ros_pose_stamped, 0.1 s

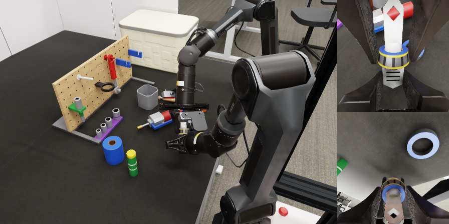R 219 66 92, -16 49 -85, -75 -63 -22, 40. L 206 94 56, 53 -46 -71, -78 -60 -18, 30. Camera 50 620 639, 29 -71 -64, -93 -38 1
right_pose: {position: {x: 0.2191, y: 0.0660, z: 0.0923}, orientation: {x: -0.883, y: 0.383, z: 0.180, w: 0.201}}
right_gripper: {position: 0.0402}
left_pose: {position: {x: 0.2064, y: 0.0941, z: 0.0561}, orientation: {x: 0.815, y: -0.437, z: 0.371, w: 0.086}}
left_gripper: {position: 0.0296}

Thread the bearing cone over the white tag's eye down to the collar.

right_pose: {position: {x: 0.2189, y: 0.0647, z: 0.0920}, orientation: {x: -0.883, y: 0.383, z: 0.183, w: 0.200}}
right_gripper: {position: 0.0569}
left_pose: {position: {x: 0.2062, y: 0.0939, z: 0.0561}, orientation: {x: 0.815, y: -0.437, z: 0.371, w: 0.086}}
left_gripper: {position: 0.0000}
